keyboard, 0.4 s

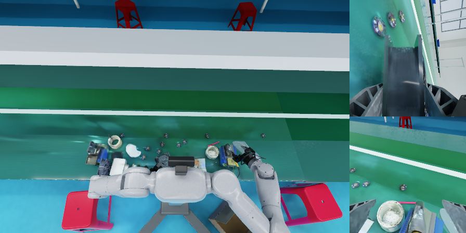R 440 1140 374, -31 57 76, 93 1 38, 82. L -74 1364 327, 57 34 75, 32 -93 17, 40. Camera 1436, 2 88 48, 100 -2 0

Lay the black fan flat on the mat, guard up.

L> f11 x40
